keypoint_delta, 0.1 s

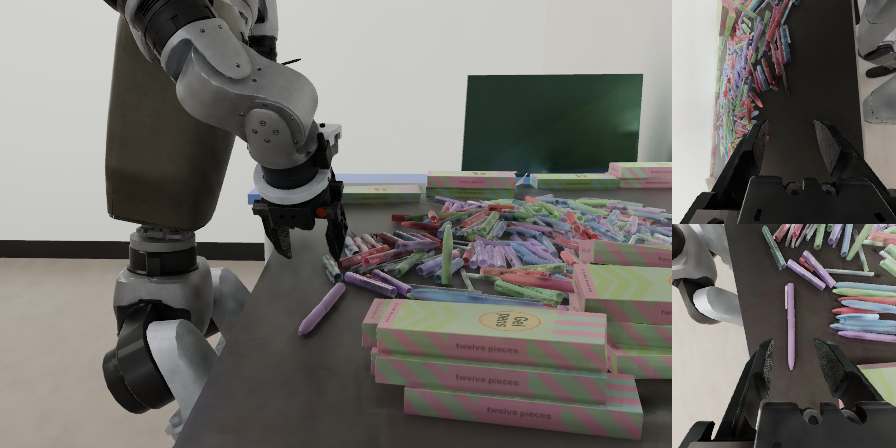R -26 185 719, 14 82 56, 97 1 -26, 43. L -31 204 1157, 55 60 -58, -71 70 5, 49. Camera 258, 0 22 98, 100 1 0

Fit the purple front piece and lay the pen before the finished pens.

R496498492496504496504505490 L500500500497503500503497500
